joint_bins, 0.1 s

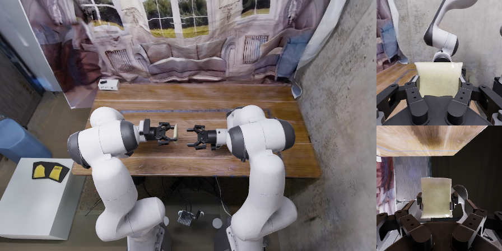R joints 19 25 -15 -135 97 87 -23, 448 36 184, -1 100 -2, -100 -1 0, 85. L joints 18 21 -3 -134 -77 86 111, 456 106 214, 2 -100 -1, -100 -2 -1, 61. Camera -161 35 1229, 55 0 -84, 0 -100 0

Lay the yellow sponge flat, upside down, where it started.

127 128 129 128 128 128 128 255 128 128 128 128 128 128 128 64
